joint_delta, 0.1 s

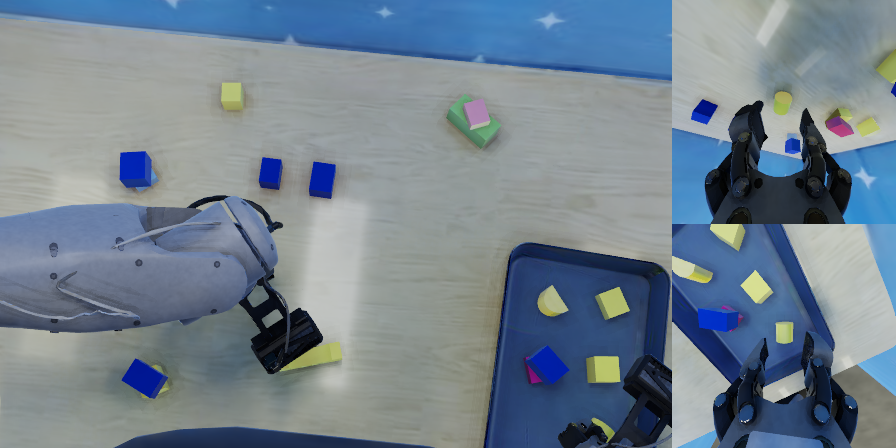R joints -123 -86 90 -136 -91 35 69, 221 -295 58, 36 -22 -91, -52 -85 1, 47. L joints 14 -56 12 -102 65 -57 -53, 349 140 58, 11 7 -99, -67 74 -2, 46. Camera 197 -4 1020, 23 3 -97, 14 -99 0

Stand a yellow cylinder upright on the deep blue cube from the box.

R501496501501499499501501 L442477587496603495606501
